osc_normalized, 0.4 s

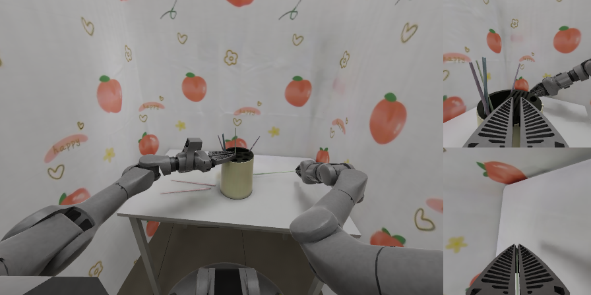R 510 -371 72, 84 -5 -54, -54 -8 -83, 3. L 437 -25 207, 42 -90 -9, -91 -42 -1, 11. Base. Camera -242 25 594, 89 -1 -46, 0 -100 0

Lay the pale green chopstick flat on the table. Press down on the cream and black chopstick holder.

[-0.026, -0.058, -0.266, 0.204, 0.089, -0.093, 1.00, -0.012, -0.012, 0.020, 0.008, -0.001, -0.008, 0.82, 0.000, 0.000, 0.000]
